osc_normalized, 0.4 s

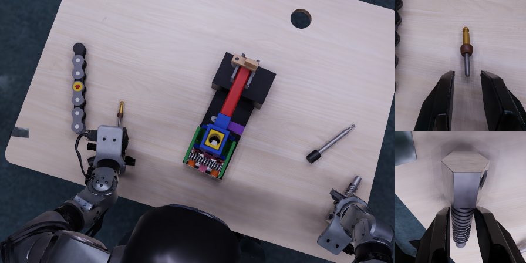R 234 -280 20, 23 -7 -97, 26 97 0, 20. L 229 234 23, 78 20 -59, 20 -98 -6, 23. Camera 112 11 1082, 16 5 -99, 32 -95 0

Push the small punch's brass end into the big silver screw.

[-0.004, 0.000, 0.000, 0.000, 0.000, 0.000, 1.00, 0.045, 0.006, -0.034, 0.003, 0.007, 0.023, 0.44]
